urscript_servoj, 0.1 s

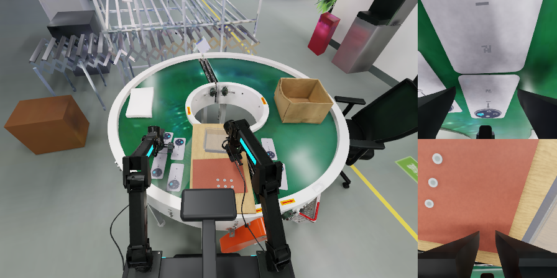R joints 18 136 131 -84 1 92, 444 -116 111, 1 0 -100, 96 27 1, 20. L joints 4 142 110 -29 5 8, 586 276 14, 51 -4 -86, 10 100 1, 82. Camera -104 27 922, 64 -2 -76, -1 -100 2
servoj([0.3222, 2.3712, 2.2831, -1.4576, 0.0220, 1.6008]) # right
rq_move(193) # right
servoj([0.0624, 2.4705, 1.9179, -0.5002, 0.0892, 0.1311]) # left
rq_move(5) # left

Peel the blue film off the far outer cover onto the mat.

rq_move(195) # right
servoj([0.0626, 2.4741, 1.9172, -0.4967, 0.0901, 0.1314]) # left
rq_move(0) # left
